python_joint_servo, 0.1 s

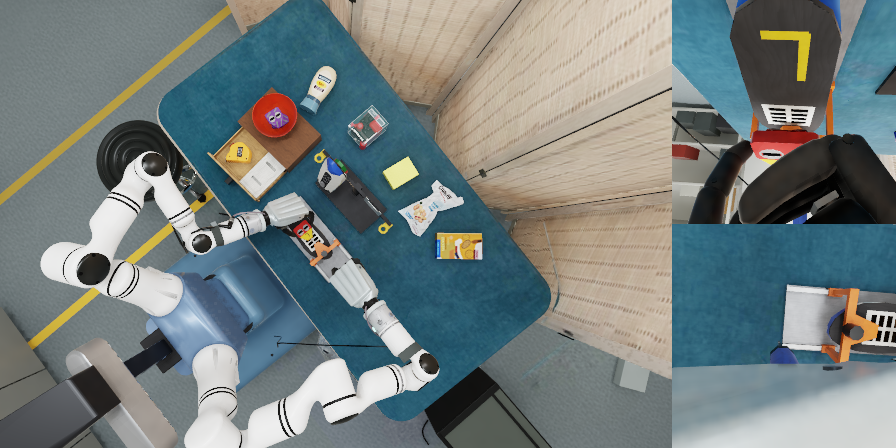R joints 79 -77 -57 -38 -97 105 36, 395 -162 223, -17 3 -98, -10 99 5, 21, tips -30 85 132, -35 120 133, -30 80 72, -46 83 66, -64 89 60. L joints -52 -98 -26 -115 16 77 51, 372 34 128, -6 -78 -62, 100 -3 -6, 50, tips 35 69 137, 39 134 135, 32 81 71, 49 85 65, 65 90 57. Camera 438 -59 1235, 2 3 -100, 78 -63 -1
right.servo_j([1.383, -1.348, -0.998, -0.667, -1.691, 1.826, 0.621])
right.gripper.move(0.021)
right.move_thumb(-0.030, 0.085, 0.132)
right.move_index(-0.035, 0.120, 0.133)
right.move_middle(-0.030, 0.080, 0.072)
right.move_ring(-0.046, 0.083, 0.066)
right.move_little(-0.064, 0.089, 0.060)
left.servo_j([-0.909, -1.716, -0.455, -2.012, 0.285, 1.341, 0.897])
left.gripper.move(0.050)
left.move_thumb(0.035, 0.069, 0.137)
left.move_index(0.039, 0.134, 0.135)
left.move_middle(0.032, 0.081, 0.071)
left.move_ring(0.049, 0.085, 0.065)
left.move_little(0.065, 0.090, 0.057)

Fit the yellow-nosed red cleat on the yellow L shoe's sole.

right.gripper.move(0.000)
right.move_middle(-0.029, 0.080, 0.072)
left.servo_j([-0.922, -1.733, -0.459, -1.993, 0.291, 1.337, 0.895])
left.gripper.move(0.000)
left.move_index(0.039, 0.133, 0.135)
